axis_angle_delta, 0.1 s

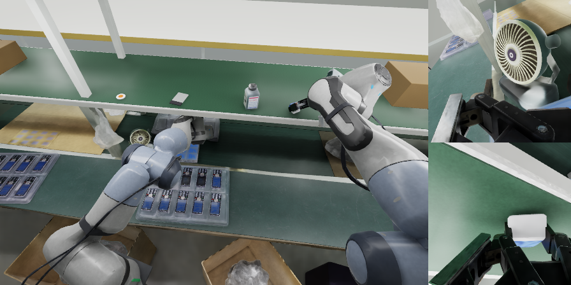R 760 -103 459, 44 45 -78, -71 70 1, 38. L 660 588 115, -28 94 -21, 92 20 -34, 88. Camera 3 9 987, 63 21 -75, 33 -94 2

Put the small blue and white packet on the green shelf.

right position: 0.4 -0.4 0.0; rotation: -0.09 -0.95 0.31 1.1; gripper: 0.0
left position: 3.0 0.3 0.2; rotation: 0.76 0.00 -0.65 3.9; gripper: 8.8
